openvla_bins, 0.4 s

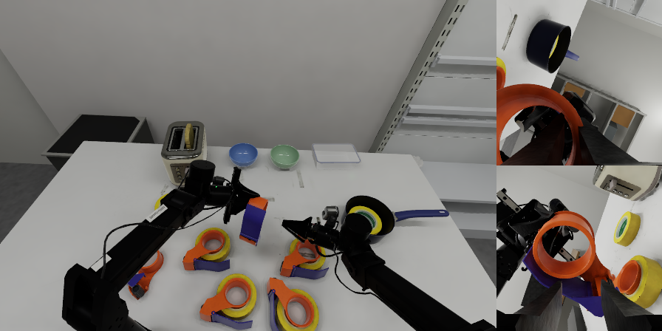R 108 170 686, -93 -26 25, 13 42 90, 31. L 24 94 693, 94 9 34, 22 -91 -36, 12. Camera 802, 2 -70 -72

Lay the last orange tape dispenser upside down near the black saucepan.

124 132 131 126 126 129 93 128 128 125 123 129 122 0
